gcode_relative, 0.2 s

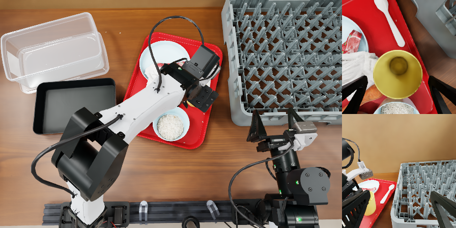R 244 -235 220, 100 8 0, 8 -99 -11, 92. L 358 -55 103, 30 -25 -92, -65 -76 0, 92. Camera 66 30 789, 30 -1 -95, -2 -100 0

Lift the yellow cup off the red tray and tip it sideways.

T2 G91 G1 X6.7 Y-6.3 Z-16.0 A-0.1 B-0.2 C0.0 S92.4
